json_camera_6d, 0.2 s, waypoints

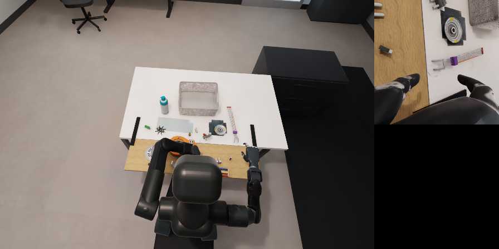R 373 160 1207, -28 -18 94, 13 -98 -15, 48, tips -17 87 169, -16 156 178, -33 104 137, -39 104 115, -53 104 115. L 136 321 1285, 34 15 93, 3 98 -17, 45, tips 42 102 149, 42 171 146, 50 116 106, 63 116 91, 86 113 82. Camera 1286, 2 -52 -86
{"right": {"position": [0.373, 0.160, 1.207], "rotation": [-0.950, -0.085, -0.301, 0.134, -0.980, -0.147], "gripper": 0.048, "thumb": [-0.017, 0.087, 0.169], "index": [-0.016, 0.156, 0.178], "middle": [-0.033, 0.104, 0.137], "ring": [-0.039, 0.104, 0.115], "little": [-0.053, 0.104, 0.115]}, "left": {"position": [0.136, 0.321, 1.285], "rotation": [0.939, -0.085, -0.333, 0.029, 0.985, -0.170], "gripper": 0.045, "thumb": [0.042, 0.102, 0.149], "index": [0.042, 0.171, 0.146], "middle": [0.050, 0.116, 0.106], "ring": [0.063, 0.116, 0.091], "little": [0.086, 0.113, 0.082]}}

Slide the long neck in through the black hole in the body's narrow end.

{"right": {"position": [0.373, 0.160, 1.207], "rotation": [-0.949, -0.088, -0.302, 0.136, -0.981, -0.141], "gripper": 0.050, "thumb": [-0.017, 0.087, 0.169], "index": [-0.016, 0.155, 0.178], "middle": [-0.033, 0.104, 0.137], "ring": [-0.039, 0.104, 0.115], "little": [-0.053, 0.104, 0.115]}, "left": {"position": [0.137, 0.322, 1.285], "rotation": [0.938, -0.088, -0.336, 0.028, 0.983, -0.181], "gripper": 0.017, "thumb": [0.042, 0.105, 0.149], "index": [0.042, 0.165, 0.146], "middle": [0.050, 0.116, 0.106], "ring": [0.063, 0.116, 0.091], "little": [0.086, 0.113, 0.082]}}
